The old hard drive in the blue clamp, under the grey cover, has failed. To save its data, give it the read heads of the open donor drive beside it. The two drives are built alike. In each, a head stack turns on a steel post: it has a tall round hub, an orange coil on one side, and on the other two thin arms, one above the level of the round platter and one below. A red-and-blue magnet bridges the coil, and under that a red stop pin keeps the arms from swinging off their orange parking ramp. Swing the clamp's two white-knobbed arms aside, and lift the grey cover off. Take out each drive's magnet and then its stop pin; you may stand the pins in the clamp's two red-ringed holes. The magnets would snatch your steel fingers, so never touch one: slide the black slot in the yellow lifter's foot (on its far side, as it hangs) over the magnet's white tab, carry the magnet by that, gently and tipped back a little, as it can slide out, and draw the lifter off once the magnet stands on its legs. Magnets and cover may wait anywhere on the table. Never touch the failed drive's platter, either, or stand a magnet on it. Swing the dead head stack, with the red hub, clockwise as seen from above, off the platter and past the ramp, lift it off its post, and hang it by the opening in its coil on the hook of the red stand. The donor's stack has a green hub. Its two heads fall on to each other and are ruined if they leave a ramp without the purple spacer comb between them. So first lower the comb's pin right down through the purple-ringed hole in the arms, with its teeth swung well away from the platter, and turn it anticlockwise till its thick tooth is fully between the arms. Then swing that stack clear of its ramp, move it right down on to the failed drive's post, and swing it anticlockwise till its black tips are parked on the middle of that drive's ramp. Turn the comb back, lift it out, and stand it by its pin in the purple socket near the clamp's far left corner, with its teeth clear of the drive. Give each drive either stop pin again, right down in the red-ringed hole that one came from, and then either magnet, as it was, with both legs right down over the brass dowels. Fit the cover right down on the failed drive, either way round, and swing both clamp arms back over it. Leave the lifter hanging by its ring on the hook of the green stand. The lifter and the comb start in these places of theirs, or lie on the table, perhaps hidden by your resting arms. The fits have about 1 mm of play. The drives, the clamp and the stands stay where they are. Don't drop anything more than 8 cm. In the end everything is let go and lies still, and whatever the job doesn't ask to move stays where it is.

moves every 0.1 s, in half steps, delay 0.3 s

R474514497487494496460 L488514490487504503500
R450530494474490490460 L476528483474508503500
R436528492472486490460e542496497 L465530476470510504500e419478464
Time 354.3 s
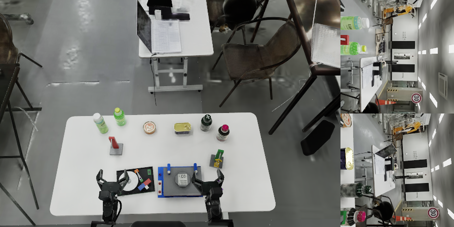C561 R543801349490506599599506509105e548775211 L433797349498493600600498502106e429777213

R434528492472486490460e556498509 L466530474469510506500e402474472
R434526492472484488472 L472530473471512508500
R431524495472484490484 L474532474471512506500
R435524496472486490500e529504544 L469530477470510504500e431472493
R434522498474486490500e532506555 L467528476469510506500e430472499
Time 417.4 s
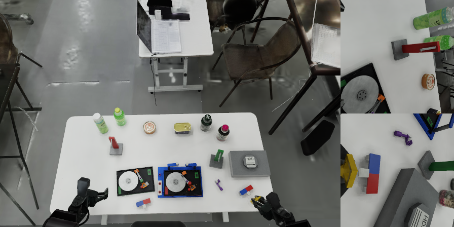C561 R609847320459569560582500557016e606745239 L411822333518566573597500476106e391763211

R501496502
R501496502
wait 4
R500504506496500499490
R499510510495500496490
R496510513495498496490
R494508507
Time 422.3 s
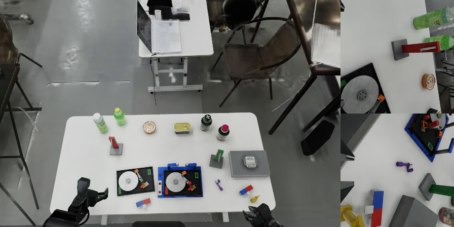C561 R595841306461572558582499557029e615730232 L411822333518566573597500476106e391763211

R447500554500500500500
R454498553
R458498559
R464504562
R467502564
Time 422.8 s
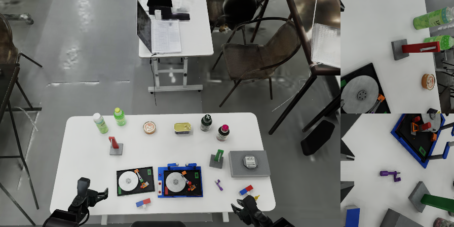C561 R582843315461572557582500557029e613733235 L411822333518566573597500476106e391763211

R484500541
R488500534e486522506
R489504532e486524506
R485504531
R491504524
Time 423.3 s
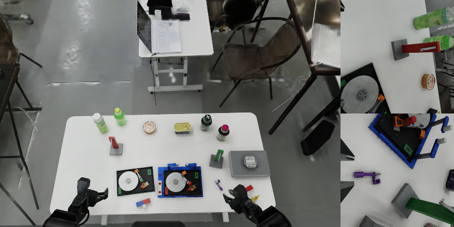C561 R574843327461572557582499557029e610740239 L411822333518566573597500476106e391763211

R493500523
R496500520
R497500518
R496502515
R496502515
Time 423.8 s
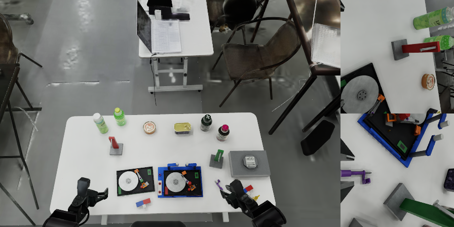C561 R571844332461572557582500557029e607744241 L411822333518566573597500476106e391763211

R496502513
R500500508
R501500504
hold
hold
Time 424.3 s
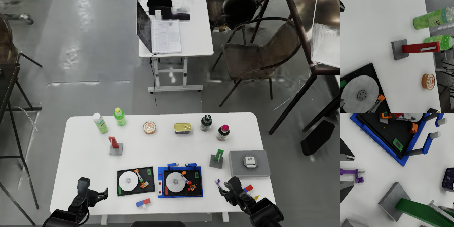C561 R569845335461572558582499557029e605746243 L411822333518566573597500476106e391763211

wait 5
R502518499498498499500
R502532499
R501524498
R498520499
R500520500
R498518499
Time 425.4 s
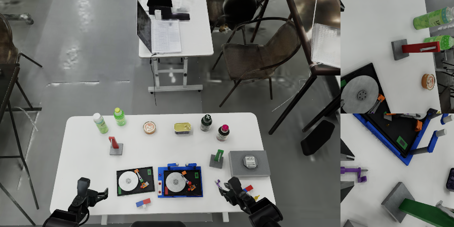C561 R570848336461573556582500558029e603748244 L411822333518566573597500476106e391763211

R500514500
R500512500
R498514499
R498510499
R498510499
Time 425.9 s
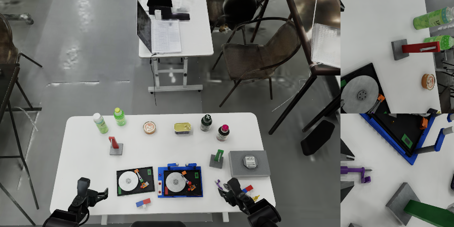C561 R570853336461573557582500557029e601751245 L411822333518566573597500476106e391763211

R500512500
R498510499
R498504499502500501471
R498500499502498501471
R501500498500500500483
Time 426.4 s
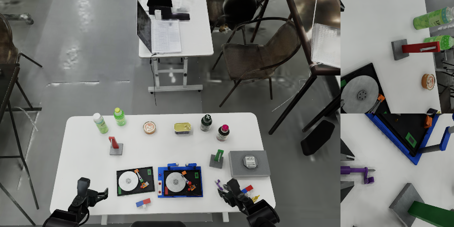C561 R570856336461573556582500557029e599753245 L411822333518566573597500476106e391763211

R501502498500500500489
R501502498500500500489
R501502498500500500489
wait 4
R501472498
R501442498
R490442506508488492490
R476462510517476484490
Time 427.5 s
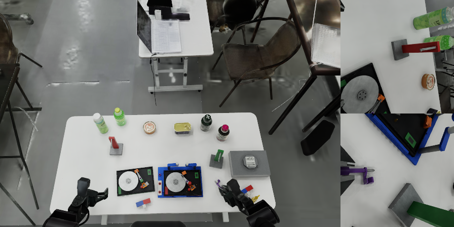C561 R570855335460572557582499558012e599753245 L411822333518566573597500476106e391763211

R466476509519472483490
R468476512520472481490
R470474512520472481490
R468472512519472483490
R468474512520472481490
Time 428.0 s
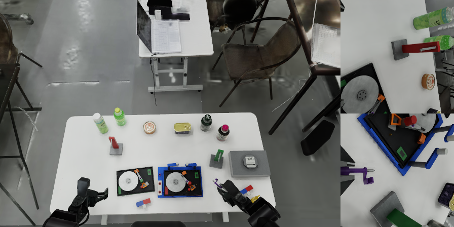C561 R566846336460571558571484569012e604747244 L411822333518566573597500476106e391763211

R468474512520472481490
R468474512518474482490
R470474512518474480490
R470474512520472481490
R470474510520472481490
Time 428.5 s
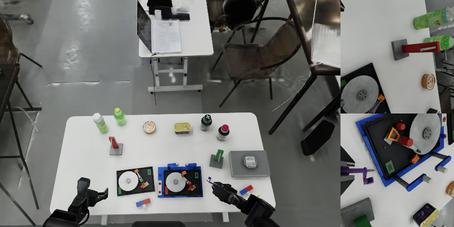C561 R558842337458569559546461579012e605745246 L411822333518566573597500476106e391763211

R470476510520472481490
R470478512519472483490
R471480513519474483490
R470480512520472481490
R466480509520472481490
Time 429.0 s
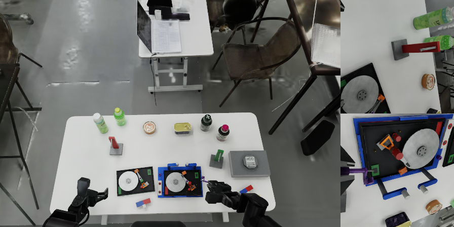C561 R551837339456567559517441579012e605744248 L411822333518566573597500476106e391763211

R466480509519472483490
R462482510518472482490
R459482513518472480490
R456484515520474481490e488510511
R459488513519474483490e488512511
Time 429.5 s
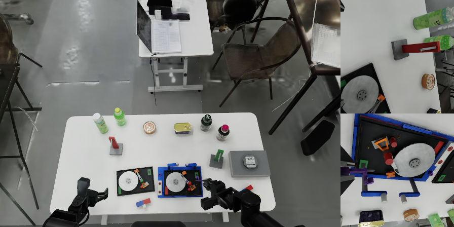C561 R544834340453566559486428568012e605743251 L411822333518566573597500476106e391763211

R460492509519474483490
R462492510519472483490
R461494512518472482490
R461494514518472480490
R453494514515478475490
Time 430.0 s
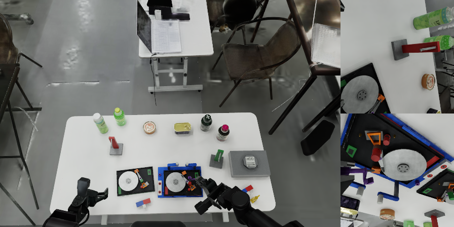C561 R534832341450565558457424548012e602745254 L411822333518566573597500476106e391763211

R446494514513484470490
R431490516513488468490
R427490517513490468490
R420494517511488468490
R420496517511488468490
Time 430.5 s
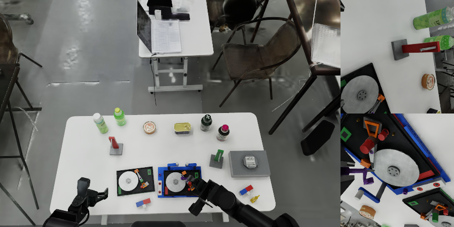C561 R524833344456569557431433528012e597748260 L411822333518566573597500476106e391763211

R426498519511490468490
R433504516512490466490
R433506516512490466490
R431508516512490466490
R435508515511490470490e421520530
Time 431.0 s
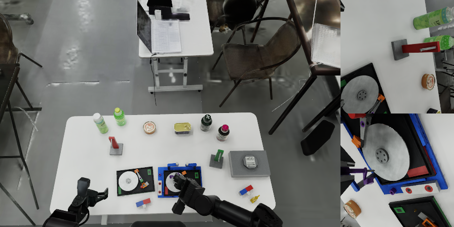C561 R507835347474575561411457516012e584754269 L411822333518566573597500476106e391763211

R446508514510492474490e429516522
R459508511506494479490
R473504507503496488490
R479500509505498491490
R483502510503498488490
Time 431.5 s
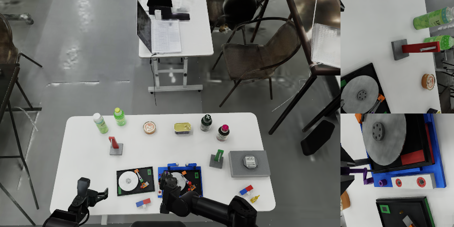C561 R493838350491575566402482506012e567758277 L411822333518566573597500476106e391763211

R477500506503496490490
R483498510505496491490
R486500506505498491490
R484500506502498492490
R484500506502498492490
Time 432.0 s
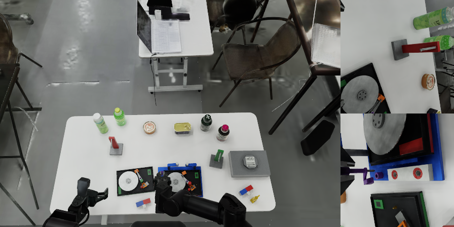C561 R488839351496573568400492503012e559759279 L411822333518566573597500476106e391763211

R488498507502498492490
R493498504
R496496505
R501496504
R499496504
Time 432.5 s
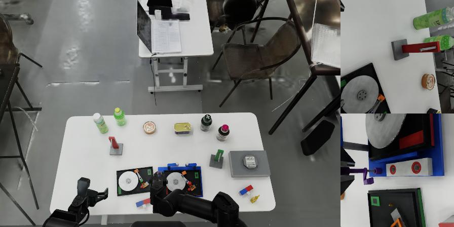C561 R485840351500573569400498502012e554759280 L411822333518566573597500476106e391763211

R499496504
R499496504
R499496502
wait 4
R500504500
R502508501
R502508501
R500506500
R498504499
hold
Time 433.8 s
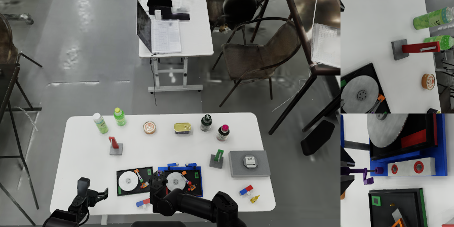C561 R485841352500572569400499501012e553759281 L411822333518566573597500476106e391763211

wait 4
R501504498
R501508498
R501506498
hold
hold
